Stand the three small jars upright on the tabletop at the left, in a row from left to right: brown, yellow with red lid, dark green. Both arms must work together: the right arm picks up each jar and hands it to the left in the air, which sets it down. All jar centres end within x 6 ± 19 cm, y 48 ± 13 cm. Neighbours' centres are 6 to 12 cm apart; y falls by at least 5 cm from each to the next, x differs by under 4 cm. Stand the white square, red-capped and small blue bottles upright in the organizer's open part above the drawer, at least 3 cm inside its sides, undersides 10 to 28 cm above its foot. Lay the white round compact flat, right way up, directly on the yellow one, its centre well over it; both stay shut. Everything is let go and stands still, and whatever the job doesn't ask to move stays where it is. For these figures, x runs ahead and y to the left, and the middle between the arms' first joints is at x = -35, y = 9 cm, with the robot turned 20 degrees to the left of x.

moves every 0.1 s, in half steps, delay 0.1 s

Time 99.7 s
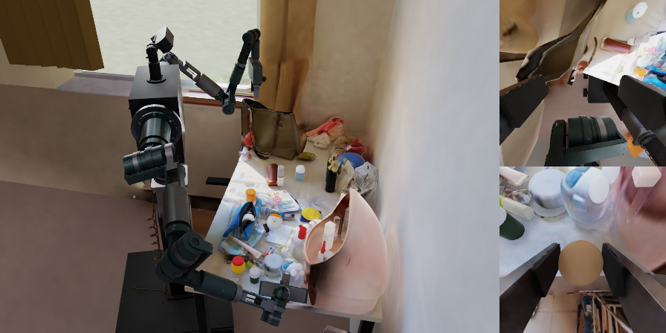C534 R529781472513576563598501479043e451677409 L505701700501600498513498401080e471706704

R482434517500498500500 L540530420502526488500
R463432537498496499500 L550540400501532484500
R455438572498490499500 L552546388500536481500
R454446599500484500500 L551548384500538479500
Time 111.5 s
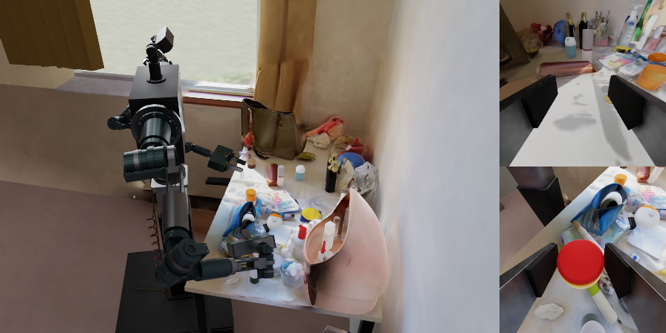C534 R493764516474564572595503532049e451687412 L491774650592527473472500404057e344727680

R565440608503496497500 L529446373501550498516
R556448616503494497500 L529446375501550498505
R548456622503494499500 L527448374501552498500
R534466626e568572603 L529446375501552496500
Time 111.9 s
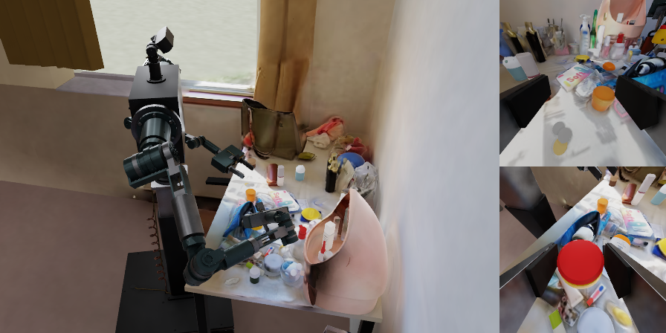C534 R506752541472564571593501536049e466705429 L498762620574526438436499424072e370738705

R527474628503496499500e562566610 L529446375501552496500
R519482613503494499500 L528448377501548496500
R516484597 L529452379503546497500
R510488568 L531468394501534496500
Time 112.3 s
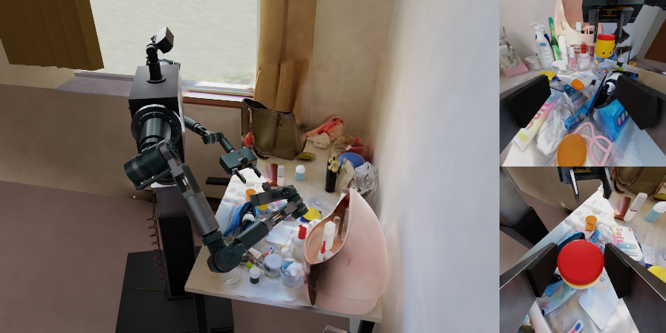C534 R511748564471564571592500538049e477715447 L502752592546526415413499452072e408740717

R505492550 L534482410501522496500
R503496524 L523498432500512500500
R500498508 L521502454e512516443
L509502478e486520458
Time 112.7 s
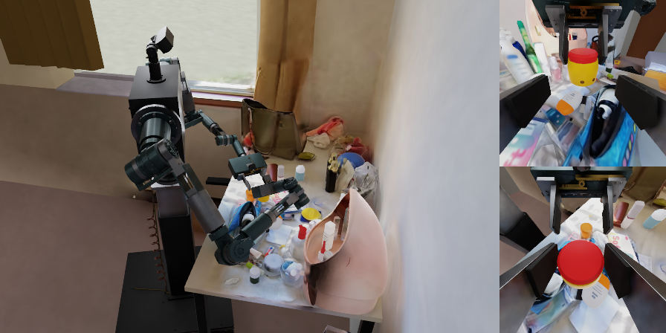C534 R511747570470564571592500539049e481716453 L508752578538527411408501461072e429738714

L502498492
hold
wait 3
L510506480
L523512461
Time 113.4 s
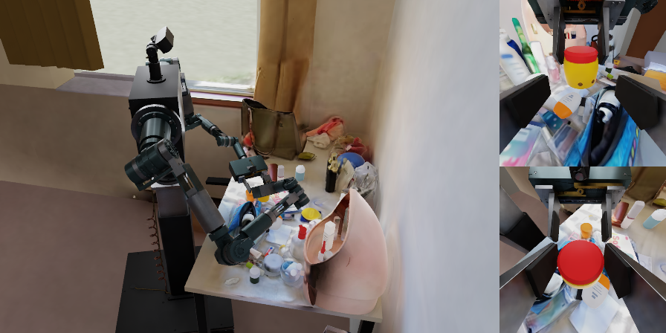C534 R511747570470564571592500539049e481716453 L509753576538527411408500461072e428740707

L524510457e502514440
L518510462e490518438
L514508469
L511508472
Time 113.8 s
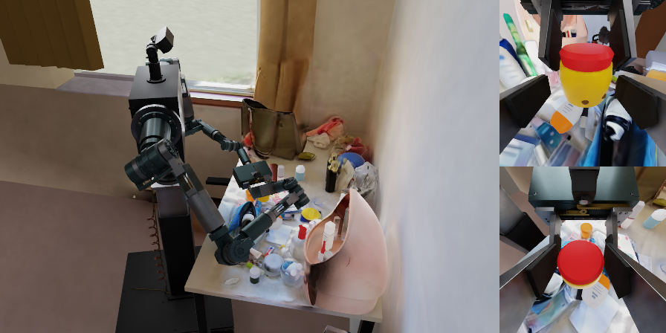C534 R511747570470564571592500539049e481716453 L513755568538526411408500461072e429742698

L507504485500500500495
L501498496500500500495e490506484
L500500500500500500492e487506488
L501500498500500500492
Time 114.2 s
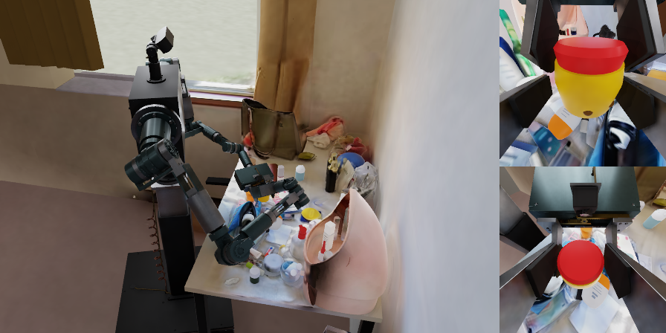C534 R511747570470564571592500539049e481716453 L514755566538526411408500461067e429742695

L500500500500500500492
L500500500500500500492
L500500500500500500492
L500500500500500500492
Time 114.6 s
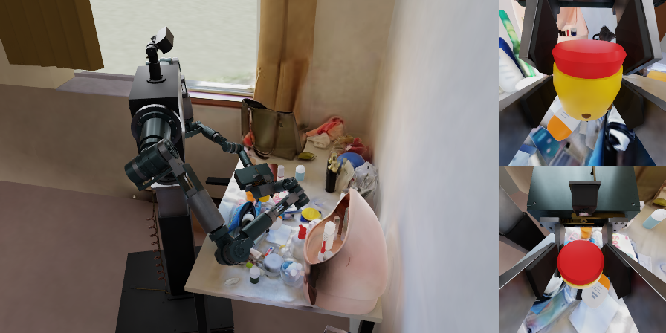C534 R511747570470564571592500539049e481716453 L514755566537526411408500461055e429743694

L500500500500500500492
L500500500500500500492
L500500500500500500492
L500500500500500500495
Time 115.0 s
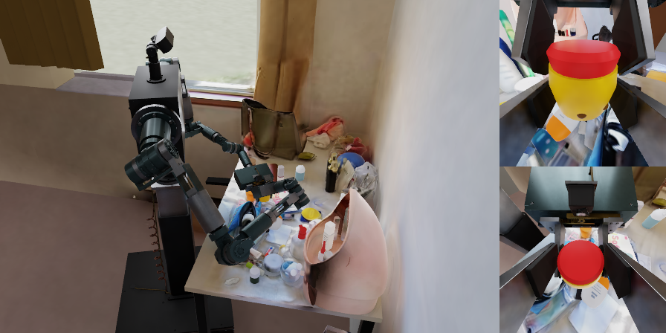C534 R512747570471564571592500538049e481716453 L514755566537526411408500461051e429743694

L500500500500500500495
L500500500500500500506
hold
hold
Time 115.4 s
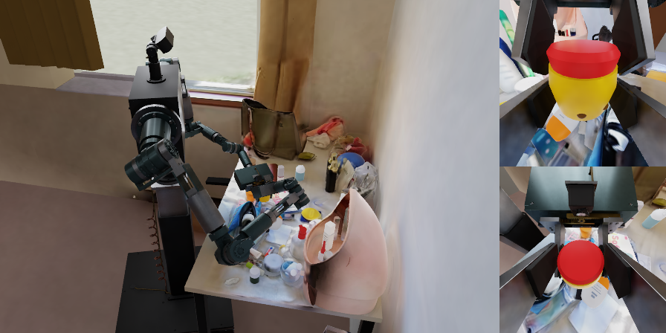C534 R512747570471564571592500538049e481716453 L514755566537526411408500461051e429743694

hold
R500500500500498500518
R500500500500498500518
R500498500500500500506
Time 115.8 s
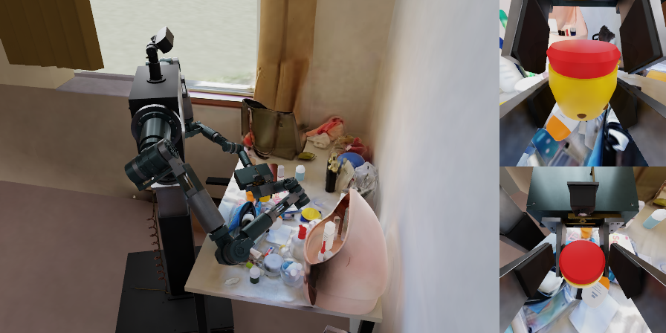C534 R512747570470564571592500539063e481716453 L514755566537526411408500461051e429743694

hold
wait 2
R508484480 L490492524
R517466459 L481486548
R515474425 L474494582500486500500e402520524
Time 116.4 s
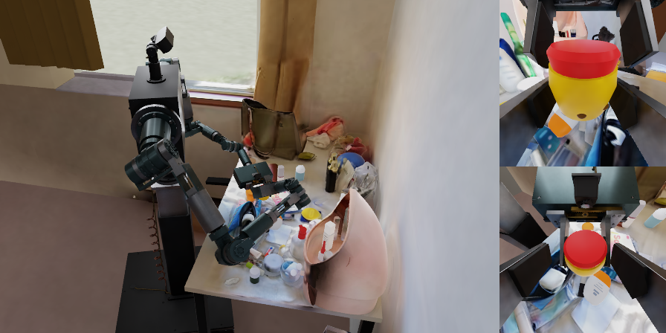C534 R513744566469564570592501539066e480714449 L512753571538526411408500461051e421744697

R508490400496502499500 L472502609500472500500e350528510
R498514378492504498500 L470518623499460502500
R491528367493504496500 L473526626499456502500
R489536362490506497495e428468415 L472536630499452504500
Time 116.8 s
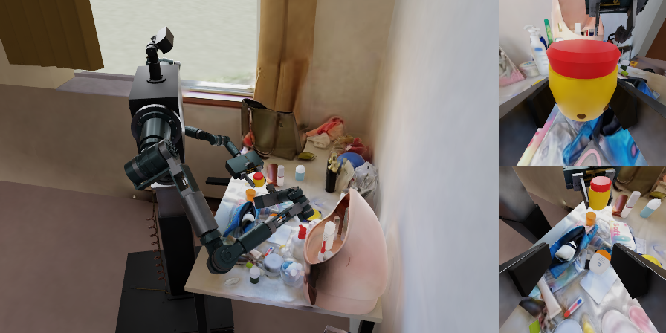C534 R513744546471566569592500538066e474708437 L508755592557526422419502442051e397746698

R486538364490506499495e428464423 L475536628499450502500
R485538366492504498492 L473540626499450504500
R484538363490504497493 L475540628499450504500
R482538362490506499500 L475540628499450502500
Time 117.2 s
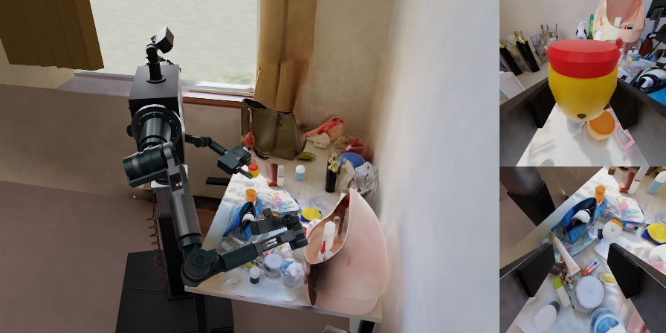C534 R510753514476571566594500535057e459696419 L503762623583526451449501414051e361738682

R482540362490506499500 L475542628499450502500
R484540371490504499500e461420458 L476544624499452502500
R483540381492504500500e472424470 L476544623499452502500
R483544415494504500500 L480548598499462502500
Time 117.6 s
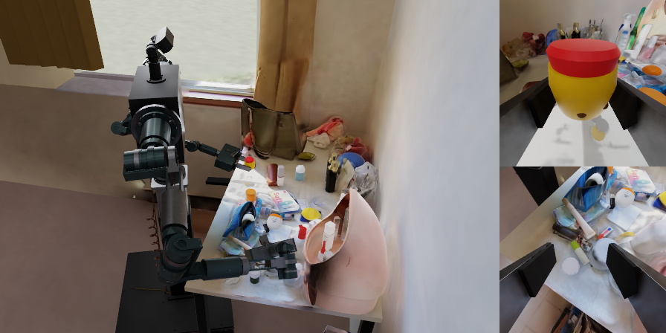C534 R507759492479574564595499533056e451682409 L499769647595525480479501402051e348729666

R481546440493502502500 L484554572499472502500
R485540481 L492556539499484502500
R488536513 L498556514
R495520517 L501548503
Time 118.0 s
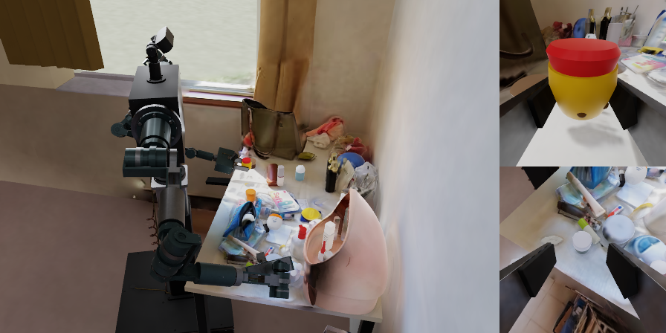C534 R505768482480576561595500531056e448677407 L496781660596527496496500400051e348726657

R498504508 L502542501
L500524500
L500506500
hold
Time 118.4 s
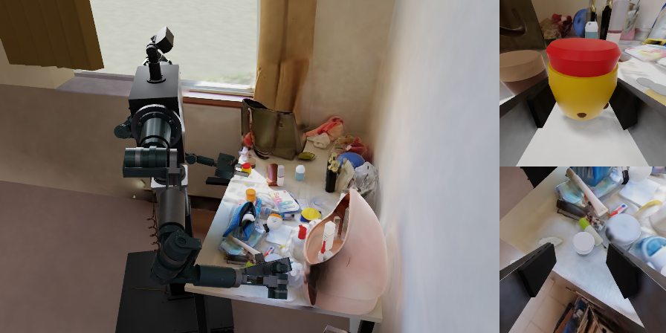C534 R504770484479576562595501531056e448679408 L496788660596527497496500400051e350728659

hold
L500502500
L500504500
L500504500
L500504500
L500506500
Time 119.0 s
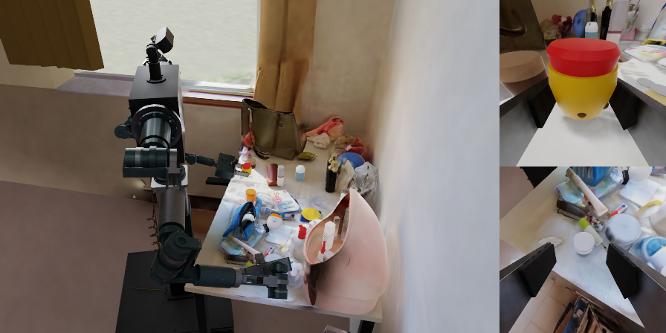C534 R504770484479576562595501531056e448679408 L496788660596527496496500400051e350728659

L502506501
L500506500
hold
L500504500
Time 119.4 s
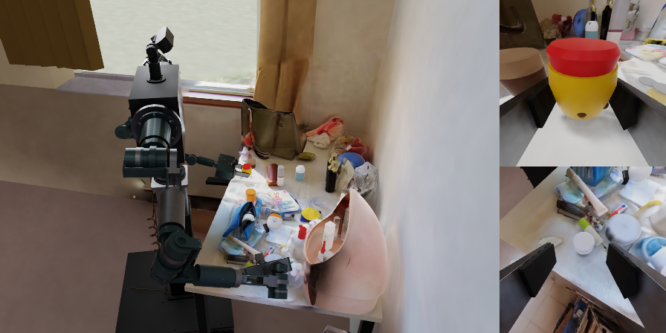C534 R504770484479576562595501531056e448679408 L497788660596526497496500400051e350729660

L500504500
L500500500
hold
L498500499
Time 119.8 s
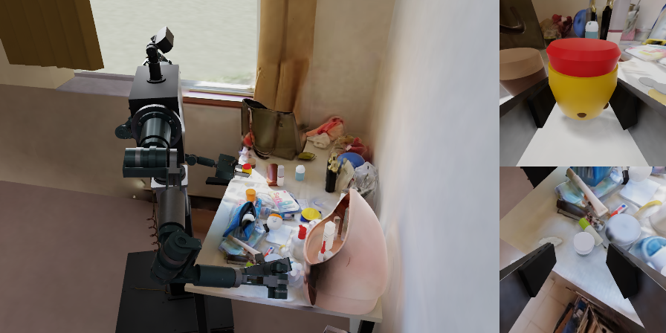C534 R504770484479576562595501531056e448680408 L497788660596526496496500400051e351729660

hold
R499520516 L500500500500500500514
R496538534 L500500500500500500512
R492538539
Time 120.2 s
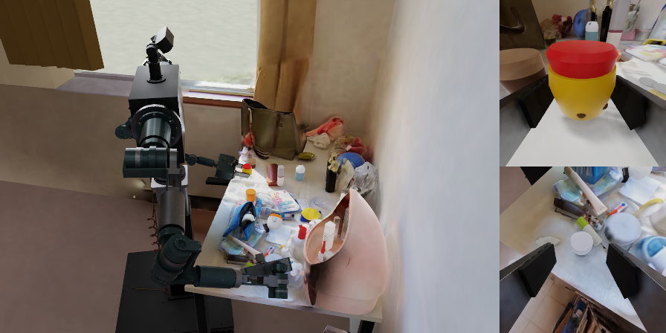C534 R504772486480576561595501531056e448683409 L497788660596526497496500400062e350729660

R491534535
R492530527 L471492499
R493524523 L443484501
R496512511500500500495 L439488502
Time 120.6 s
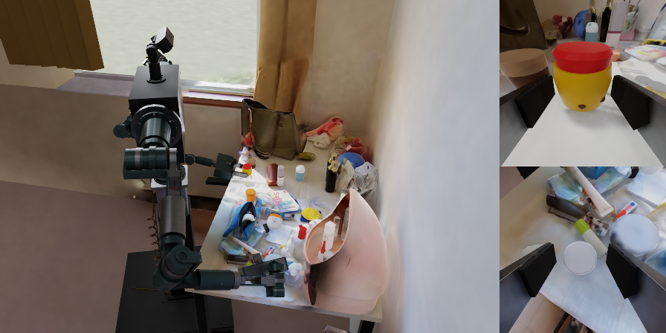C534 R502779493480576562595500531056e447691411 L491787661596526497497500400063e347726661

R499502504500500500495 L448490500
R500500500500500500492 L471494499
R500500500500500500492 L492500500
R500500500500500500492
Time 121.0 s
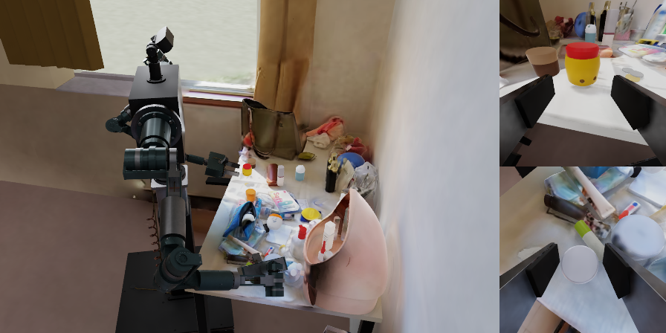C534 R502780493480576562595500531046e447693412 L484786661596527497497500400063e340721662

R500500500500500500492
R500500500500500500492
R500500500500500500492
R500500500500500500492
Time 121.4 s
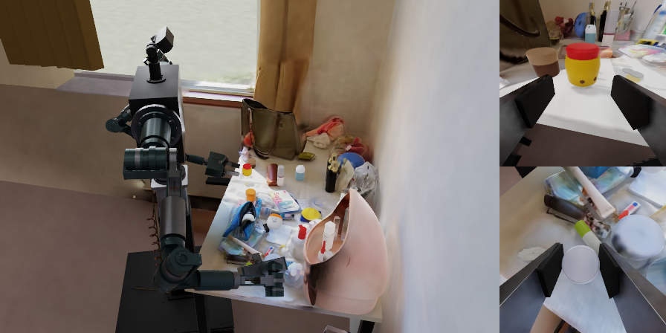C534 R502780493480576562595500531037e447693412 L484786661596527497497500400063e341721662

R500500500500500500492
R500500500500500500495
R499472502500500500506 L488482479500508500500
R499444502 L477464459500516500500
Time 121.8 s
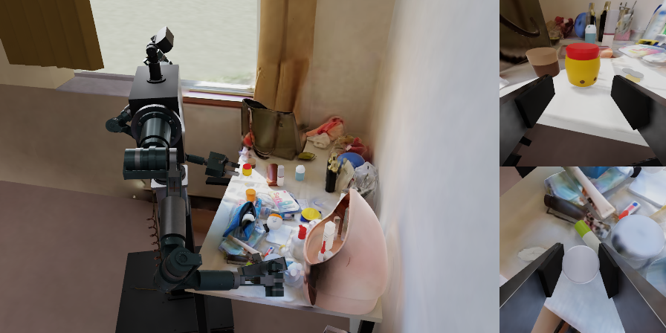C534 R501778493479576561595501531036e447691412 L484784659596526495494500400063e339721665

R504436528 L484448424500532500500
R509438557498498499500 L497436396501542498500
R514444597501496498500 L521436385499548497500
R520450624503496499500 L540442378499554497500
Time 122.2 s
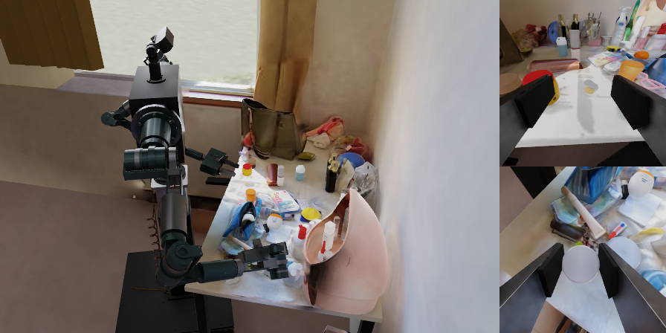C534 R503766504479577560595501531036e452692414 L483773639591527467466499406063e342724680

R522452639505494497500 L553440378501556496500
R523456641503494497500 L555442379501556496500
R521458641e568586599 L554440381501554496500
R519456640503494499500e570574610 L552440380501554496500
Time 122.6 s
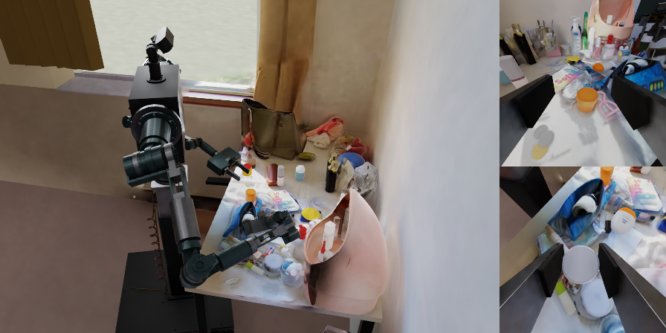C534 R507757532477577560594501534036e463709430 L494762613570526434432499427063e371737704

R517458639504494499500 L554440381501554496500
R516458637503494499500 L555444383503554497500e775478573
R511464619 L551460398503540497500
R510468604 L546478412504526495500
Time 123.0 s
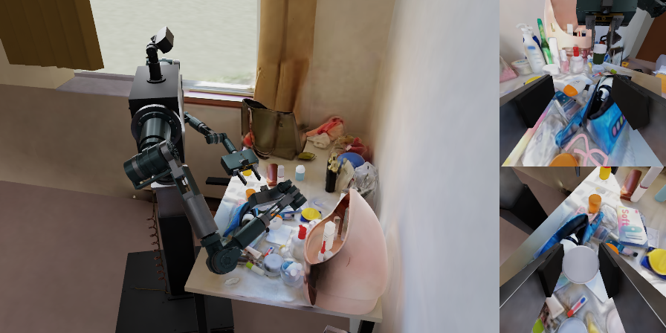C534 R510749559476576560593500538036e476718451 L505752589543526414410500456063e414740717

R508478576502496501500 L532494430501512498500
R504482554e520510557 L523502453e517514445
R502492526e507508531 L510506476e491516462
R499496510 L502500492
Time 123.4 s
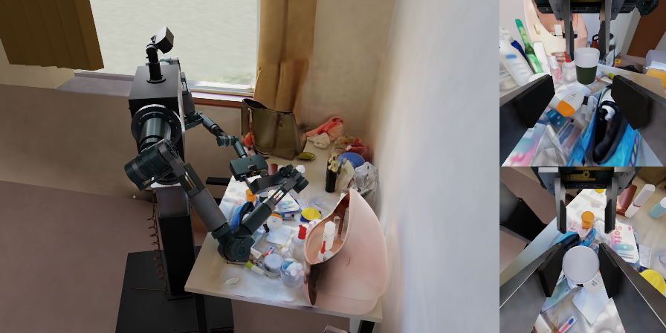C534 R511747570474576559592500540036e482720462 L509752578538526411408500461063e430738712

hold
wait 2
L505504476
L514508456
L514508454
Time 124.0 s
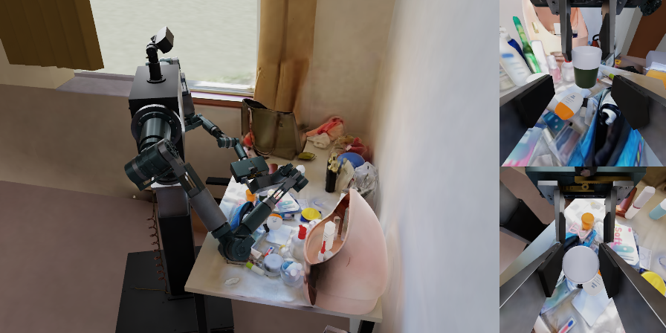C534 R511747571474576559592500540036e482720463 L510753573538526411408499460063e429740706

L514508461e492516439
L515508467e483518440
L511504470
L507502485500500500495
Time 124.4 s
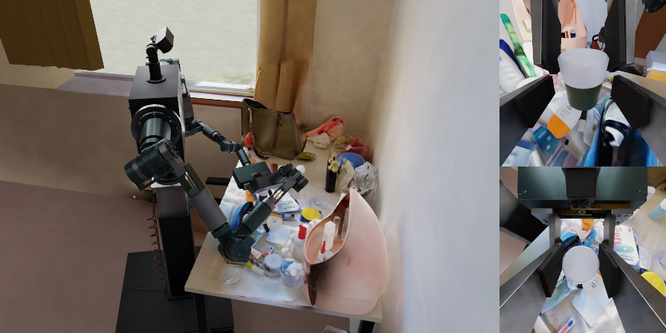C534 R511747571474576559592500540036e482720463 L513755566538526411408500461063e429742697

L501500496500500500495
L500500500500500500492
L500500500500500500492
L500500500500500500492
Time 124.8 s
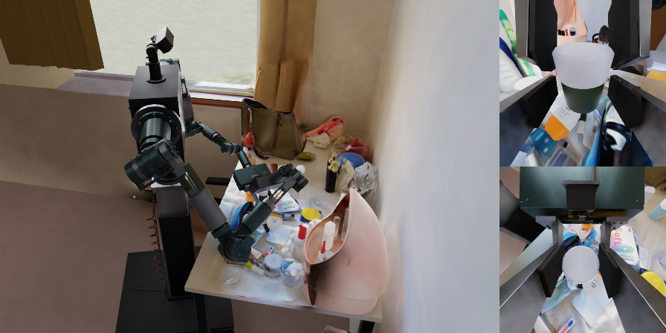C534 R511747571474576559592500540036e482720463 L513755566538527411408500461054e429742695

L500500500500500500492
L500500500500500500492
L500500500500500500492
L500500500500500500492
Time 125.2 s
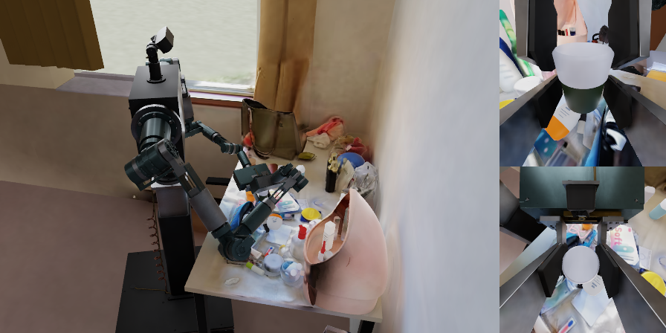C534 R511747571474576559592500540036e482720463 L513755566538527411408500461044e429742695

L500500500500500500492
L498500499500500500492
L500500500500500500492
L500500500500500500495
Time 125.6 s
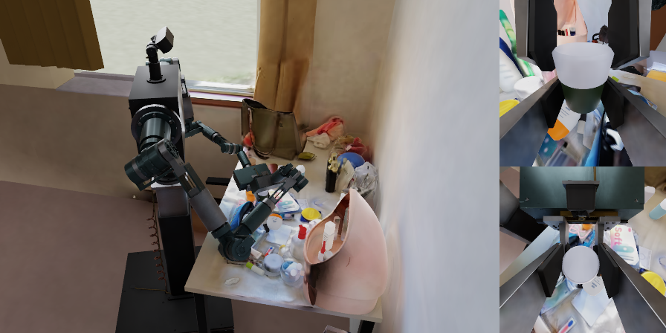C534 R511747571474576559592500540036e482720463 L513755566538527411408500461037e429742695

L500500500500500500495
L500500500500500500506
hold
hold
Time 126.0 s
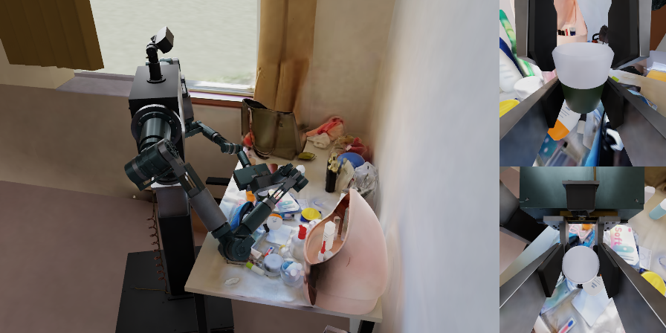C534 R511747571474576559592500540036e482720463 L513755566538527411408500461037e429742695

hold
R500500500500500500517
R500500500500500500517
R500500500500500500507
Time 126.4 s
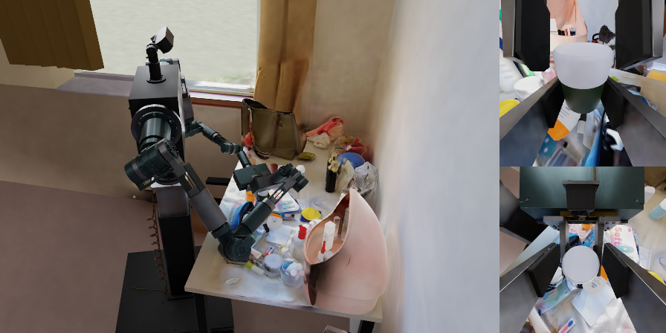C534 R511747571474576559592500540053e482720463 L513755566538527411408500461037e429742696

hold
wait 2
R507480485 L490494524
R513462471 L479488548
R519472447493498496500 L471496585500486500500
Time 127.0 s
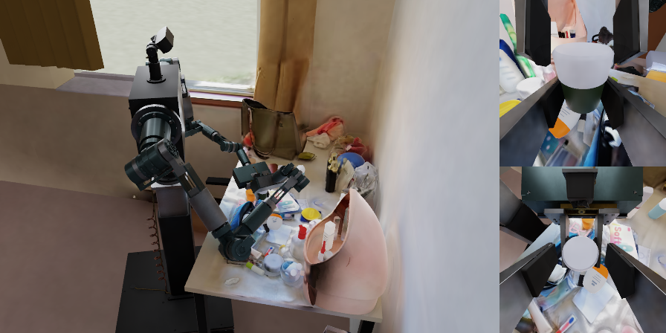C534 R512744569474576559592501540053e483719462 L512753568538526411408500461037e425743697

R520488429485494493500 L466502609500472500500e334532503
R521518406476488488500 L460520622499458502500e282526466
R521540391469486484500 L463526627499448504500
R521552385466484481526 L459538625499446504500
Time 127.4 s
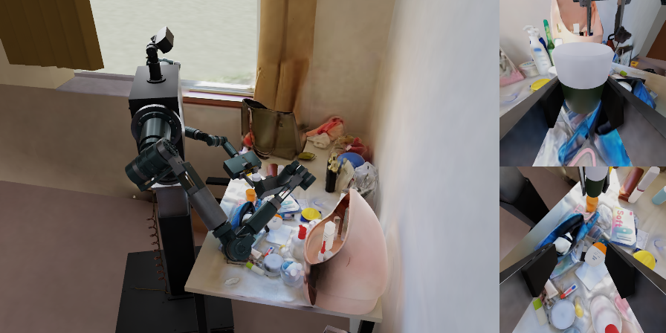C534 R516744552476585547589500545053e485713455 L505755592558526423420502440037e394746696

R521556385466482481526e488482458 L461542626497444503500
R519560385467484479508e480488458 L459550623499444504500
R517562386469484480500 L460552622499446504500
R516566390469484480500 L461556620499446504500e401418396
